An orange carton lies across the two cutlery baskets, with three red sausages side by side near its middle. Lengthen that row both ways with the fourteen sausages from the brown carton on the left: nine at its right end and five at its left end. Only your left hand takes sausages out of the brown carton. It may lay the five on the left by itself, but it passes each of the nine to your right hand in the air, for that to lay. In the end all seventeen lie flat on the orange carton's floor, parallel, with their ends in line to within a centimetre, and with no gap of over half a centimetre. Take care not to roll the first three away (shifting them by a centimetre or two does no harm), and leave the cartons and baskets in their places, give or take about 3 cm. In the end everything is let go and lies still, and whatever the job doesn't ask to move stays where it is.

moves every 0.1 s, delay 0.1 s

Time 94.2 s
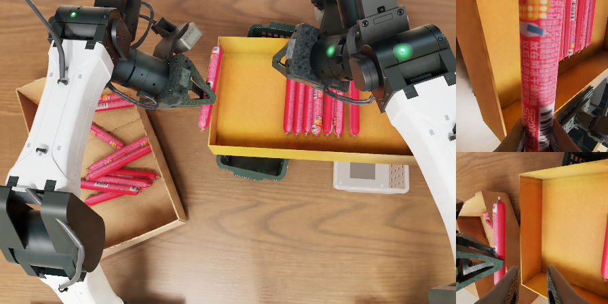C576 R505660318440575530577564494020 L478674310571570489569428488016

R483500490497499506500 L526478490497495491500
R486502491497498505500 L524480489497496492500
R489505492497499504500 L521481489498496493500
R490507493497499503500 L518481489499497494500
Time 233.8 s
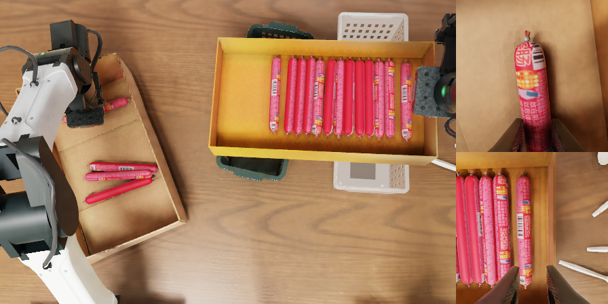C576 R564675310502594534600501491020 L408718320474597502484493598020

L499495505
L498494505
L498495505
L499495505
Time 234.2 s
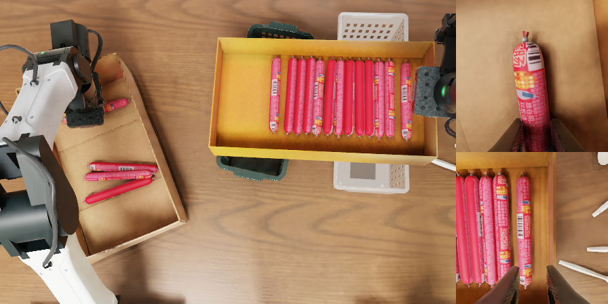C576 R564675310502594534600501491020 L408718320474597502484494598020

L498495504
L497496502
L498498501
hold
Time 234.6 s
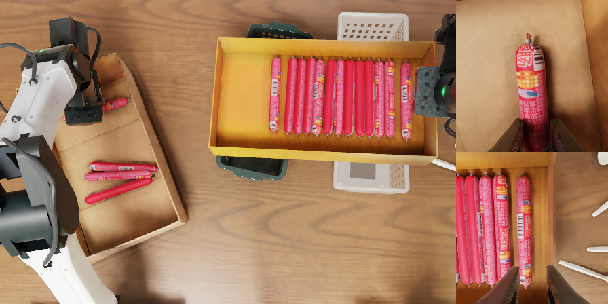C576 R564675310502594534600501491020 L407717321473596503484493598020

hold
hold
hold
hold
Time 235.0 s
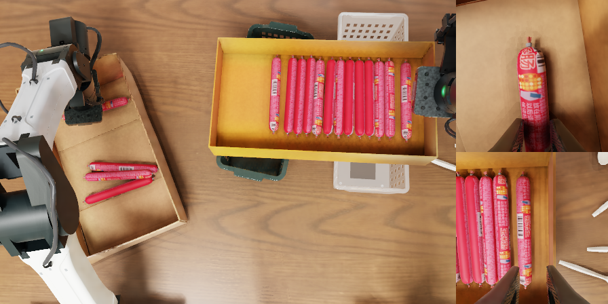C576 R564675310502594534600501491020 L407717321472596503484493598020

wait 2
L500502500500495499509
L500503499500490499509
L500503500501490499505
L500502501501493500500
L500501501501495500500
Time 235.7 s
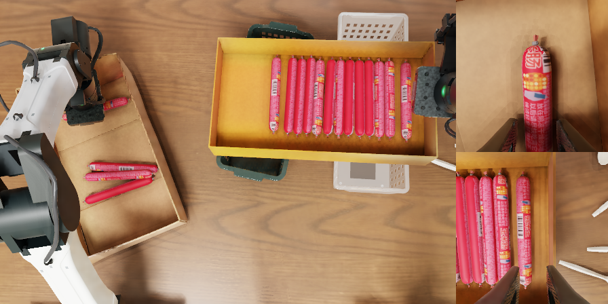C576 R564675310502594534600501491020 L407718321472596501479493598029

L500500501501497500500
hold
hold
L500500500500498500481
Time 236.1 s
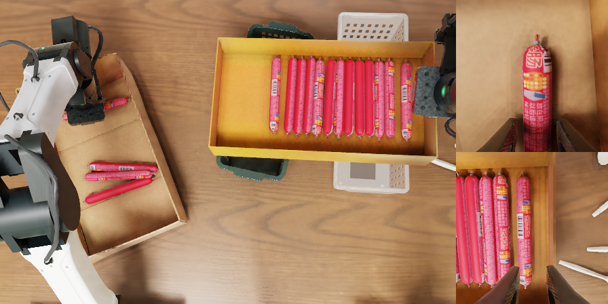C576 R564675310502594534600501491020 L407718321472596501477493597029

L500500500500499500481
L500500500500500500491
L500501500500500500495
L500501500500500500495
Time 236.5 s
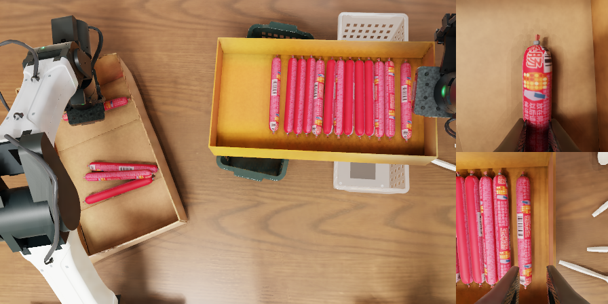C576 R564675310502594534600501491020 L407718321472596500476493597016

L500501500500500500495
L500501500500500500505
hold
L500484499502500500500
L501468498504500501500
L501445497505500501500
L500423500508500501500
L503417507510506502500
L507423510511512503500
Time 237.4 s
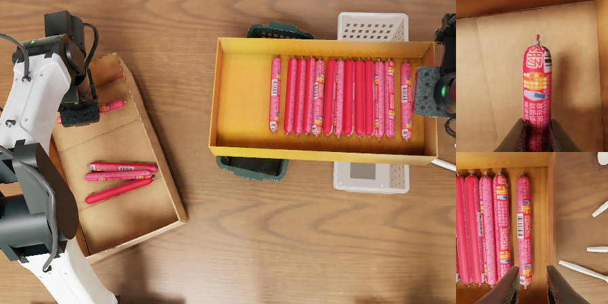C576 R564675310502594534600501491020 L408707318472596497476496597016

L515441505507520503500
L522453502503525503500
L527461501502527503500
L531464501503528503500
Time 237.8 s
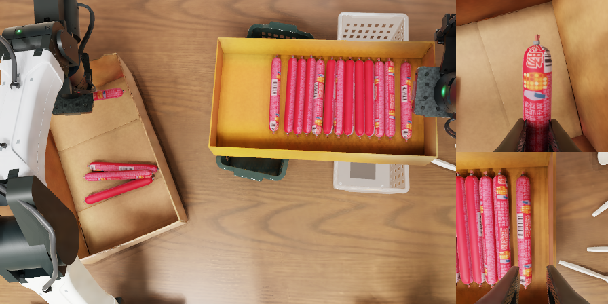C576 R564675310502594534600501491020 L413693319471596506492491599016

L533467500503529503500
L533471497502529504500
L533476494500528504500
L533480494500528504500
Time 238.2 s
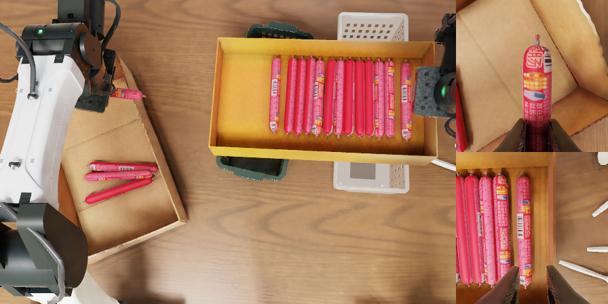C576 R564675310502594534600501491020 L425685320472595515521490597016

L533480494500528503500
L533478494500528503500
L533477495501528503500
L534477494501529503500
